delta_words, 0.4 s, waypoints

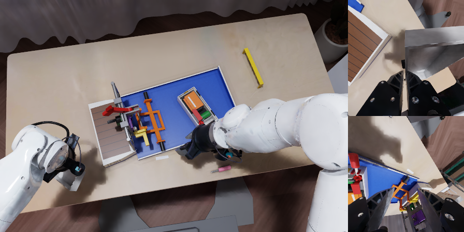R 28 882 209, -54 84 7, -57 -31 -76, 54. L -325 898 151, -9 100 4, -49 -1 -87, 2. Camera 999, 0 95 32, 100 0 0

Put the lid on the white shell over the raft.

R left 48 up 23 near 35 tipaway 9 ccw 6 tipleft 23 open 19 L right 71 up 31 near 3 tipnear 10 ccw 12 tipright 20 close 2
